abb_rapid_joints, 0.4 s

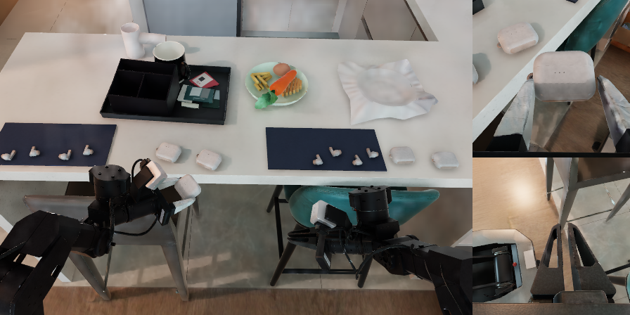R joints 15 113 -56 -6 52 -41, 342 -104 44, 18 86 -48, 98 -21 -2, 9. L joints -10 121 -49 -44 -38 14, 440 148 51, 59 -73 -33, -78 -63 0, 60. Camera 5 15 751, 61 2 -79, 6 -100 2
T_ROB_R: MoveAbsJ [14.9,113.2,-56.4,-5.9,52.1,-40.9], vmax, fine, tool0;
T_ROB_R: g_MoveTo 8.7;
T_ROB_L: MoveAbsJ [-9.9,121.4,-49.4,-44.4,-38.4,14.0], vmax, fine, tool0;
T_ROB_L: g_MoveTo 59.5;

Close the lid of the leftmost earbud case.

T_ROB_R: g_MoveTo 8.9;
T_ROB_L: MoveAbsJ [-5.4,118.6,-54.3,-33.1,-28.1,12.4], vmax, fine, tool0;
T_ROB_L: g_MoveTo 19.5;
